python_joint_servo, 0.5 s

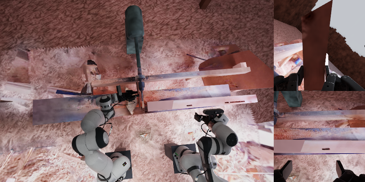R joints -7 -64 -5 -160 0 123 -10, 342 -359 396, 47 0 -88, -1 -100 0, 90. L joints 34 39 -31 -121 -80 108 109, 558 73 172, 13 -99 -1, -72 -10 69, 46. Camera 320 181 1585, 18 -7 -98, -9 -99 6
right.servo_j([-0.115, -1.122, -0.096, -2.795, -0.007, 2.142, -0.169])
right.gripper.move(0.090)
left.servo_j([0.587, 0.673, -0.545, -2.106, -1.396, 1.881, 1.908])
left.gripper.move(0.046)

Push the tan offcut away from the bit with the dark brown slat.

left.servo_j([0.568, 0.736, -0.544, -2.049, -1.411, 1.901, 1.933])
left.gripper.move(0.007)
